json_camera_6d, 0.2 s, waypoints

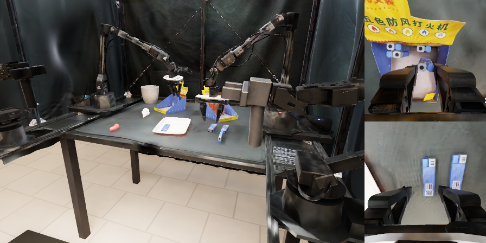R 131 -7 980, -2 95 31, 93 14 -35, 45. L -35 -162 1281, 27 83 50, 65 22 -73, 24. Camera 350, 0 -95 -32
{"right": {"position": [0.131, -0.007, 0.980], "rotation": [0.377, -0.279, 0.883, 0.926, 0.138, -0.352], "gripper": 0.045}, "left": {"position": [-0.035, -0.162, 1.281], "rotation": [0.712, -0.518, 0.475, 0.649, 0.224, -0.727], "gripper": 0.024}}

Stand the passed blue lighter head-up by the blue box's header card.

{"right": {"position": [0.139, -0.002, 0.979], "rotation": [0.371, -0.287, 0.883, 0.929, 0.111, -0.354], "gripper": 0.046}, "left": {"position": [-0.034, -0.164, 1.288], "rotation": [0.700, -0.523, 0.486, 0.663, 0.224, -0.714], "gripper": 0.000}}
